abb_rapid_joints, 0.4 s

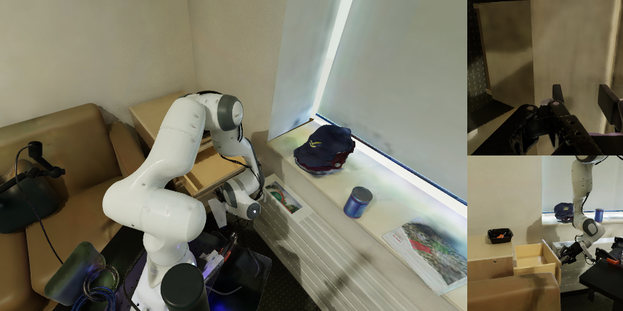R joints 6 61 -14 -125 119 113 -90, 446 77 -124, 41 70 -59, 30 50 81, 40. Camera -252 -319 938, 66 29 -70, 40 -92 0
MoveAbsJ [6.1,61.0,-13.8,-124.7,119.2,113.2,-90.1], vmax, fine, tool0;
g_MoveTo 40.4;

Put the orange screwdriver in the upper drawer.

MoveAbsJ [5.5,59.2,-13.7,-126.8,118.2,112.6,-91.1], vmax, fine, tool0;
g_MoveTo 40.0;
